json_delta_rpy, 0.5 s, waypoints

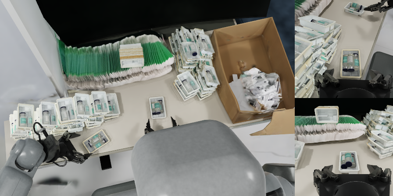R 410 -114 59, 86 -10 -50, -11 -99 0, 89. L 371 193 66, 23 -55 -80, -92 -38 0, 89. Camera -18 38 1350, 38 -9 -92, -23 -97 0

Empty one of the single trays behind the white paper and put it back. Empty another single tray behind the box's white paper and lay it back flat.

{"right": {"position": {"x": 0.3, "y": 1.1, "z": 0.4}, "rotation": {"roll": 0.2, "pitch": 0.0, "yaw": 0.0}, "grip": 0.91}, "left": {"position": {"x": 0.0, "y": 0.2, "z": -0.1}}}
